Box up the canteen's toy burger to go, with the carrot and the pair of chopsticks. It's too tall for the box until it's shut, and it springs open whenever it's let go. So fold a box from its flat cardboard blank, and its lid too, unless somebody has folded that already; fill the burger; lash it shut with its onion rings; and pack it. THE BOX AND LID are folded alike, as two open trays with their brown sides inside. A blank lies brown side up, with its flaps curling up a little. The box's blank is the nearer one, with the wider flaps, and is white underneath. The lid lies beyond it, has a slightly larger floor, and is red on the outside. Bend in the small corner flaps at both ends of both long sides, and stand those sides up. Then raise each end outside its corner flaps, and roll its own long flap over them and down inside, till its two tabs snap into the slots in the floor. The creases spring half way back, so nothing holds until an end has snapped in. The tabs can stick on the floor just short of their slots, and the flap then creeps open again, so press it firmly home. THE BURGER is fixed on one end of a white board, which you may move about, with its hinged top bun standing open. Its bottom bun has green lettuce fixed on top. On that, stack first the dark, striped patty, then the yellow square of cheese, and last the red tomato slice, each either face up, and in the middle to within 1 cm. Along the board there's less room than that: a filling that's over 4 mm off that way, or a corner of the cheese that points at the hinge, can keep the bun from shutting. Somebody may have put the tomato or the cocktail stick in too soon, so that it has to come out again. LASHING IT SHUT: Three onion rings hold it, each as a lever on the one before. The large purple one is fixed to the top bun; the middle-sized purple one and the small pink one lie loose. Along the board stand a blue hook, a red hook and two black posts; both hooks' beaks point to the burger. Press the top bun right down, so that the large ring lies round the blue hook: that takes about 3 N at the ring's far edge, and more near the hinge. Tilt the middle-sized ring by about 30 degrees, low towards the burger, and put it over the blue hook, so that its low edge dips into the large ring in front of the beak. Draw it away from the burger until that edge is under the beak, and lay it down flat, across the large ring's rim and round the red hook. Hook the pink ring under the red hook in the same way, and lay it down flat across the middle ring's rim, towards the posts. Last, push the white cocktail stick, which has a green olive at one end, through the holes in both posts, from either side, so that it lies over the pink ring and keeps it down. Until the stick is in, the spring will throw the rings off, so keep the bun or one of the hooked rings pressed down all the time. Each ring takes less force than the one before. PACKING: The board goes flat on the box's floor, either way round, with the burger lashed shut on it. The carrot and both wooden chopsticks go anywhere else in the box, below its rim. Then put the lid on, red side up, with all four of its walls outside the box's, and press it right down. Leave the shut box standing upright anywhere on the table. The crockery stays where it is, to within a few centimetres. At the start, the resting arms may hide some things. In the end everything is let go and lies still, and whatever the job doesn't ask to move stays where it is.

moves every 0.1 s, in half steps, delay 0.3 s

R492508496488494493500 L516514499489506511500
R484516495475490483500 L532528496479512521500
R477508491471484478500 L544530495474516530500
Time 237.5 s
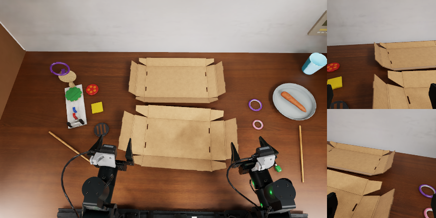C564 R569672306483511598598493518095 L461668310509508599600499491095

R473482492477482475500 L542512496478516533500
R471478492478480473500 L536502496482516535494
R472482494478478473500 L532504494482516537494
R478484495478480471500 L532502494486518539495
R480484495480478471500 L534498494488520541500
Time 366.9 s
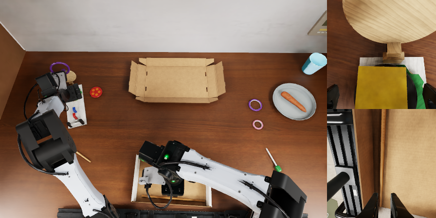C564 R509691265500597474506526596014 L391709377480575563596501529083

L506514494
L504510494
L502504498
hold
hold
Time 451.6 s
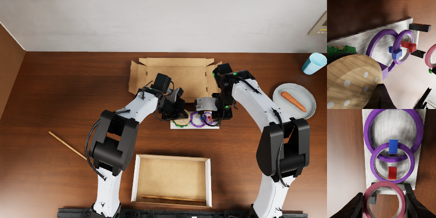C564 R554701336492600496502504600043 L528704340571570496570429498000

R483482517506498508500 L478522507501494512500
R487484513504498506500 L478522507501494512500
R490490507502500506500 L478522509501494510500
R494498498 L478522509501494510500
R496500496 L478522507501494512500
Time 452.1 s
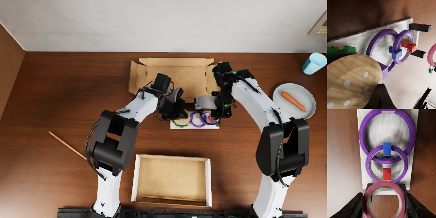C564 R552699339491600499502501600043 L528704340571570496570429498000

L478522507501494512500
L478522509501494510500
L478522509501494510500
L478522507501494512500
R500512498 L478522507501494512500
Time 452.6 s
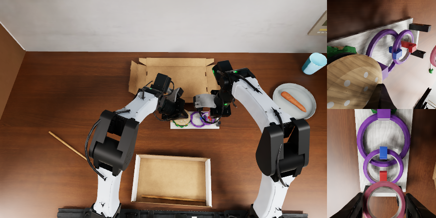C564 R551698339489599499502501600043 L528704340571570496570429498000

R498520498 L478522509501494510500
R498528494 L478522509501494510500
R501528486 L478522507501494512500
R501530484494500498500 L478522507501494512500
R501532486494500498500 L478522509501494510500
R501534484494500498500 L478522509501494510500
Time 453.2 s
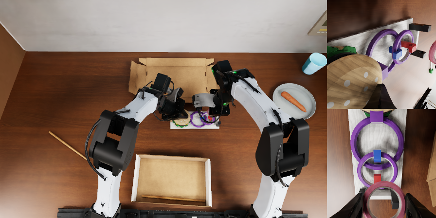C564 R550699340488599502501498600043 L528704340571570496570429498000

R501536484492500496500 L478522507501494512500
R503534484492500496500 L478522507501494512500
R503530486492502496500 L478522509501494512500
R505524486494502498500 L478522509501494510500
R505520486494502498500 L478522509501494510500
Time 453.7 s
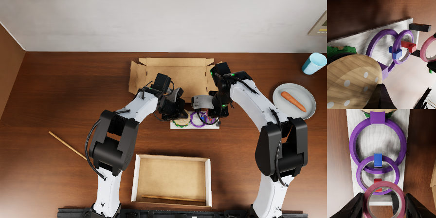C564 R550702340488599502501498600043 L528704340571570496570429498000

R505520486494500496500 L478522509501494512500
R505518486494500498500 L478522507501494512500
R505518486494500498500 L478522509501494510500
R505514488 L478522509501494510500
R504510494 L478522507501494512500
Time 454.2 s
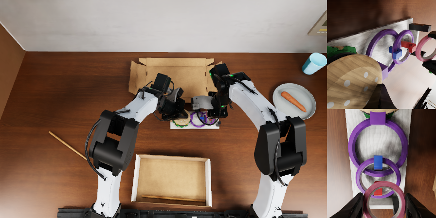C564 R550703340488599502501498600043 L528704340571570496570429498000

R504506498 L478522507501494512500
R502504500 L476522509501494512500
L478522509501494510500
L478522509501494510500
L478522509501494510500
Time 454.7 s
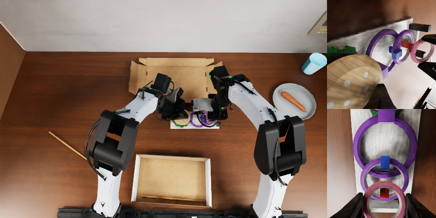C564 R550705338489599500501501600043 L528704340571570496570429498000

L478522509501494512500
R502508502 L478522507501494512500
R502514500 L478522509501494510500
R502518498 L478522509501494510500
R502518498 L478522507501494512500
R502516500 L478522507501494512500
R502516500 L478522509501494510500
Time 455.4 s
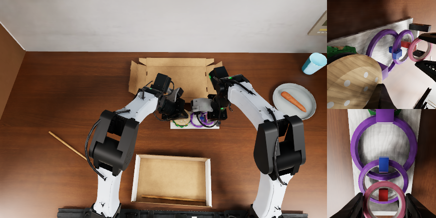C564 R550707338489599500501500600043 L528704340571570496570429498000

R502514500 L478522509501494510500
R502508500 L478522507501494512500
R502504500 L478522507501494512500
L478522509501494510500
L478522509501494510500
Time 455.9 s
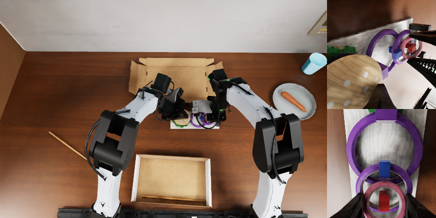C564 R550710338489599499501501600043 L528704340571570496570429498000

L478522509501494512500
L478522507501494512500
L478522509501494510500
L478522509501494510500
L478522507501494512500
L478522507501494512500
L478522509501494510500
L478522509501494510500
L478522507501494512500
R510500499 L478522507501494512500
R514500499 L478522507501494510500
R516500499 L478522509501494512500
R522498499 L478522507501494512500
R528498498 L478522509501494510500
R532498498 L478522509501494510500
R532498498500500494500 L478522507501494512500
R530498498502502492500 L478522509501494512500
